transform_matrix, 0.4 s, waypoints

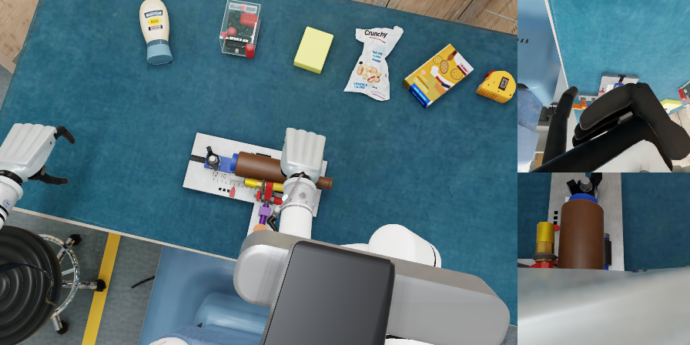R 435 -6 99, 2 51 -86, 100 -2 0, 0, tips -28 96 126, -33 110 128, -30 80 72, -46 83 67, -64 89 60. L 322 417 190, 6 -57 -82, 99 11 0, 71, tips 36 59 138, 39 144 136, 32 81 71, 49 85 65, 65 90 57. Camera 194 1 1125, 19 4 -98, 20 -98 0
right matrix: 0.019 1.000 0.016 0.435 0.863 -0.024 0.505 -0.006 0.506 0.005 -0.863 0.099; gripper: 0.000; thumb: -0.028 0.096 0.126; index: -0.033 0.110 0.128; middle: -0.030 0.080 0.072; ring: -0.046 0.083 0.067; little: -0.064 0.089 0.060
left matrix: -0.093 0.994 0.065 0.322 0.814 0.113 -0.569 0.417 -0.573 0.000 -0.820 0.190; gripper: 0.071; thumb: 0.036 0.059 0.138; index: 0.039 0.144 0.136; middle: 0.032 0.081 0.071; ring: 0.049 0.085 0.065; little: 0.065 0.090 0.057

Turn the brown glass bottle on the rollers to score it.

right matrix: 0.019 1.000 0.016 0.443 0.863 -0.024 0.505 -0.006 0.505 0.004 -0.863 0.092
left matrix: -0.092 0.994 0.065 0.322 0.815 0.113 -0.568 0.417 -0.572 0.000 -0.820 0.189; gripper: 0.076; thumb: 0.036 0.060 0.138; index: 0.039 0.143 0.136
